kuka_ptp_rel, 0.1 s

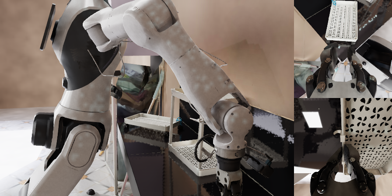R joints -140 12 90 -71 18 -12 35, 243 -635 36, 5 -2 -100, -12 -99 1, 4. L joints 35 19 28 -112 56 -13 44, 179 356 170, 56 -66 -50, -76 -65 1, 22. Camera -169 -1154 448, 33 93 -19, 94 -33 0

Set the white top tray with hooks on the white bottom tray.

R: PTP_REL {A1 4.81, A2 -0.68, A3 -3.19, A4 -1.08, A5 -0.87, A6 0.40, A7 1.04}
R: GRIP(0.0)
L: GRIP(22.4)
